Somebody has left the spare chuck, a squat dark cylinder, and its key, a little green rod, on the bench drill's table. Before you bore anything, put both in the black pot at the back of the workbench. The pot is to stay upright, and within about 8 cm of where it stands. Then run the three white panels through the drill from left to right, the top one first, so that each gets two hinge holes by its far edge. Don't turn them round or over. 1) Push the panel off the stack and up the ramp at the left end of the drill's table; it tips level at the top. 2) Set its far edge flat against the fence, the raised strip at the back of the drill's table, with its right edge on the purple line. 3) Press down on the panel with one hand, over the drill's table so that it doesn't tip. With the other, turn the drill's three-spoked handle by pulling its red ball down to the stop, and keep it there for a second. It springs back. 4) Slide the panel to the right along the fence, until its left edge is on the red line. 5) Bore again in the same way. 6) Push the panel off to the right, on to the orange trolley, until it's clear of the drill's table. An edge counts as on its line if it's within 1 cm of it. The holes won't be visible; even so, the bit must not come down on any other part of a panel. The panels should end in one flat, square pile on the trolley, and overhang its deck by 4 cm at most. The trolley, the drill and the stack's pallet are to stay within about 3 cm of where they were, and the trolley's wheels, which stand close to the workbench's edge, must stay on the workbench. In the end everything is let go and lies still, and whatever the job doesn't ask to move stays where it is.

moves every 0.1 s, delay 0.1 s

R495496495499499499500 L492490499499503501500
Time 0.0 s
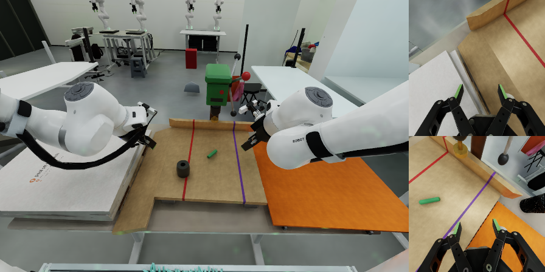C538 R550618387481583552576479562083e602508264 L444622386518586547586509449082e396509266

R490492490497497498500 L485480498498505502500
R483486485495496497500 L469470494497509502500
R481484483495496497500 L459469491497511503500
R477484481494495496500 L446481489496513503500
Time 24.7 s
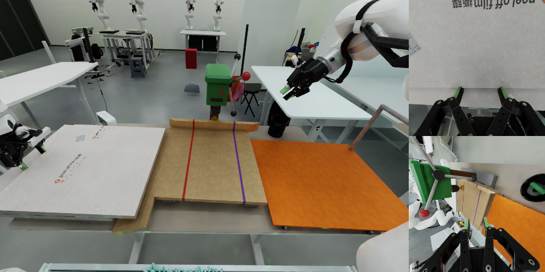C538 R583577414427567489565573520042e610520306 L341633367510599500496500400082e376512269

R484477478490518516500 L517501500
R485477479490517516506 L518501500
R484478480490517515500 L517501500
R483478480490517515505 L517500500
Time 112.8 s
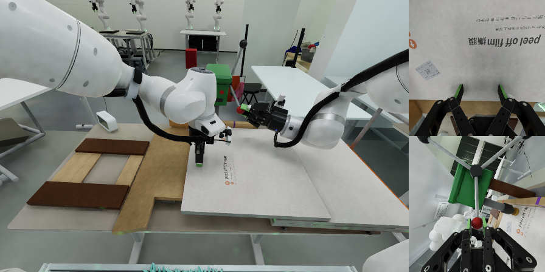C538 R537585400408486536502591541033e602512291 L499628370500600500496500400082e420517293

R500509503502501500490 L500508500
R500510504 L500508500
R500512504 L500508500
R500512504 L500508500
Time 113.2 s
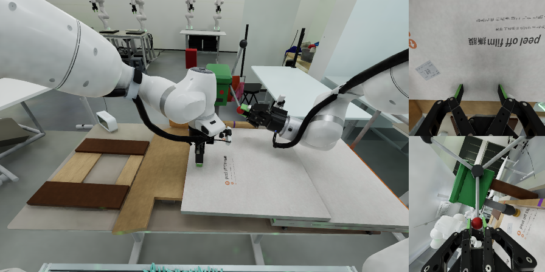C538 R537585400408483535500590543033e602513292 L499628370500600500496500400082e420517293

R500512504 L500508500
R500512504 L500508500
R500512504 L500508500
R500512504 L500508500
R500512504 L500508500
R500512504 L500508500
R500512504 L500508500
R500512504 L500508500
R500512504 L500508500
R500512504 L500508500
R500512504 L500508500
R500512504 L500508500
R500512504 L500508500
R500510503 L500508500
R500508503 L500508500
R500501500495501498490 L500508500
R500494498491501498490 L500508500
R500485496486501498490 L500508500
R500481496484501499490 L500508500
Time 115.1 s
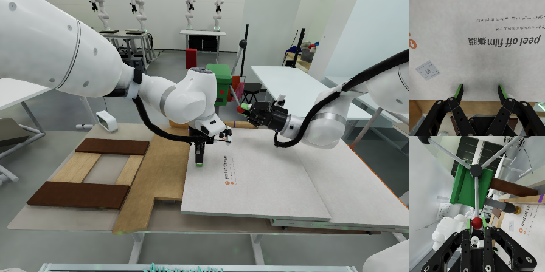C538 R537583400408487536500594535033e602512288 L499628370500600500496500400082e420516293

R500478498482501500490 L498496500500500497500
R500476499481501500490 L496483500500500493500
R500475501480501500490 L475482500499501491500
R500475503480501500490 L455489499499501492500
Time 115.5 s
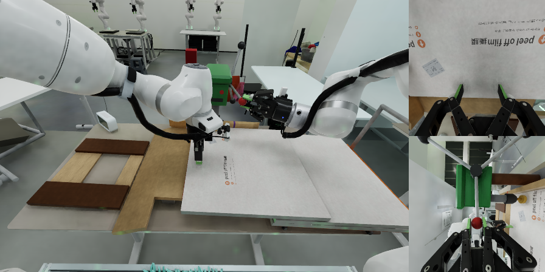C538 R537574398408496539500600510033e603509275 L497624371506600500496500400082e417515290

R500477505482501500490 L455508499499500492500
R500478506482501500490 L469514499500500491500
R500479508483501500490 L490520498500500491500
R500480509484501500490 L499521499500500490500
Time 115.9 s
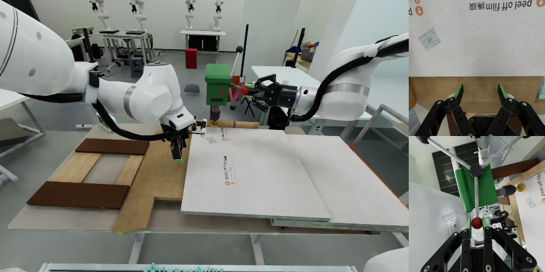C538 R537564399408505539499599483033e604508267 L482625371517599500496500400082e409511283

R500484509487500500490 L509516499499501492500
R500486509488500499490 L512511500499500496500
R500490508491501499490 L515504500
R500493507494501499490 L516502499
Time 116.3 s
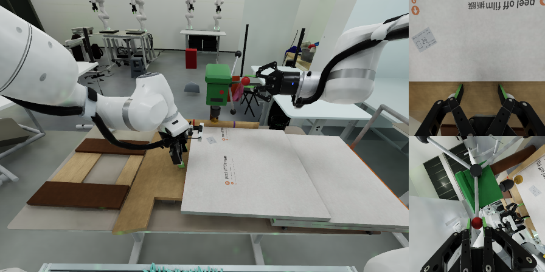C538 R537557401408512536498594465033e604508265 L484631371525597499495500400082e410512285

R500498505497501500526 L514501500
R500500504499501500526 L513501501
R501501503500501500526 L522501500
R501499499500500501518 L527501499
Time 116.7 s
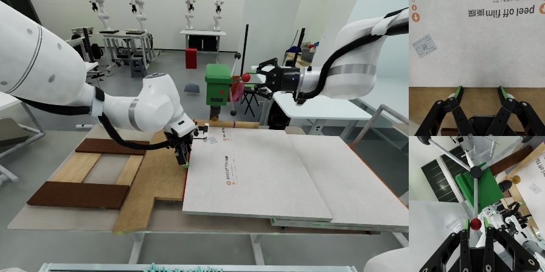C538 R538556403408515537499592461045e604508265 L489631370525597499495500400082e412513287

R511494494500500501513 L530501499
R521491491500500501505 L530502499
R532487485500500501512 L531502500
R535488483500499501508 L531502500
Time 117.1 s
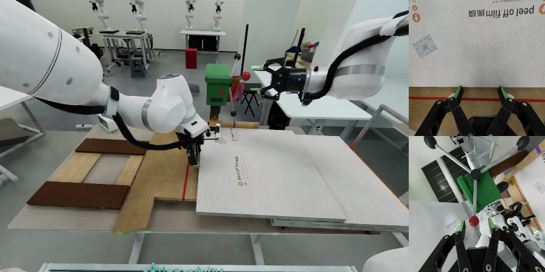C538 R544555401408515537499592461064e605508263 L499631370525597499495500400082e416514290

R536488483500499501513 L531502499
R535488484500499502507 L530501499
R526490486500499501510 L530501499
R519492489 L529501499
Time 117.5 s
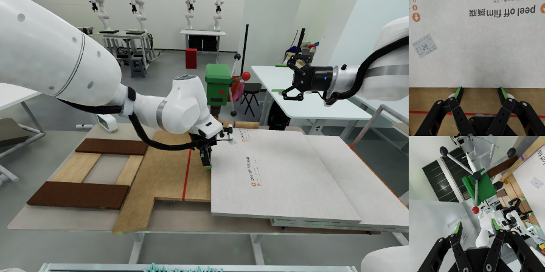C538 R559552395408515537499592461079e607509257 L511631370525597499495500400082e421517293

R508493494 L528502498
R501495497 L527502498
R497496498 L527501498
R498496499 L528501498
